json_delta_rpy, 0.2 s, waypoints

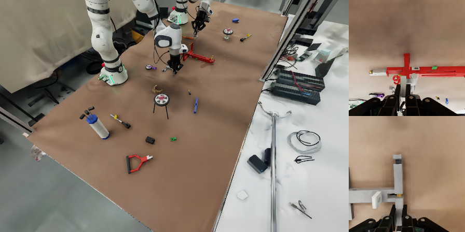R 357 -259 18, -1 -1 -100, 100 2 -1, 13. L 331 149 129, 2 -70 -71, 100 2 1, 11. Camera 855 -1124 852, -29 49 -82, 87 49 -2

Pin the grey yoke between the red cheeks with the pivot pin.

{"right": {"position": {"x": 0.1, "y": 0.0, "z": 6.4}, "rotation": {"roll": 0.5, "pitch": 0.0, "yaw": -0.4}, "grip": 0.00}, "left": {"position": {"x": -4.6, "y": -3.8, "z": -2.4}, "rotation": {"roll": 0.0, "pitch": 0.1, "yaw": 0.0}, "grip": 0.00}}
